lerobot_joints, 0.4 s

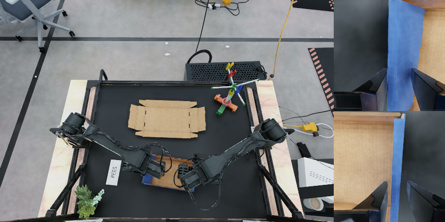R joints 29 114 84 -55 4 126, -179 -110 56, 2 11 -99, -13 -99 -11, 21. L joints -24 112 77 -50 -2 -106, -147 114 45, 0 -9 -100, -13 -99 9, 26. Camera -294 19 1025, 42 0 -91, 1 -100 0
{"right_j1.pos": 29.2, "right_j2.pos": 114.3, "right_j3.pos": 83.7, "right_j4.pos": -54.7, "right_j5.pos": 3.9, "right_j6.pos": 126.0, "right_grip.pos": 26, "left_j1.pos": -23.6, "left_j2.pos": 111.7, "left_j3.pos": 77.1, "left_j4.pos": -50.5, "left_j5.pos": -2.2, "left_j6.pos": -106.4, "left_grip.pos": 32}

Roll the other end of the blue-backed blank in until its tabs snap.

{"right_j1.pos": 30.2, "right_j2.pos": 111.4, "right_j3.pos": 81.5, "right_j4.pos": -52.7, "right_j5.pos": 6.1, "right_j6.pos": 127.1, "right_grip.pos": 26, "left_j1.pos": -23.0, "left_j2.pos": 114.6, "left_j3.pos": 80.1, "left_j4.pos": -53.8, "left_j5.pos": -1.3, "left_j6.pos": -106.0, "left_grip.pos": 30}
